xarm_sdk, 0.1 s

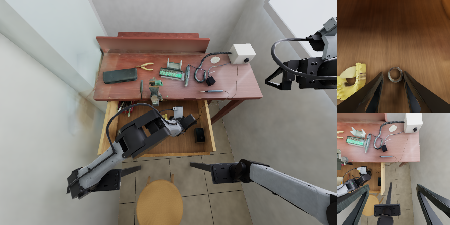R 268 -360 318, 48 -3 -88, -2 -100 2, 98. L 334 -80 -150, 66 0 -75, -1 -100 0, 44. Camera 70 5 574, 39 -5 -92, -5 -100 3
right.set_servo_cartesian([267.5, -359.7, 317.6, 178.7, -28.9, -0.3])
right.set_gripper_position(850)
left.set_servo_cartesian([333.9, -79.7, -149.6, -179.8, -41.1, -0.5])
left.set_gripper_position(381)

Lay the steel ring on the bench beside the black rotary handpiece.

right.set_servo_cartesian([267.6, -359.6, 317.9, 178.7, -28.9, -0.3])
left.set_servo_cartesian([336.1, -81.3, -151.8, -179.7, -41.4, -1.3])
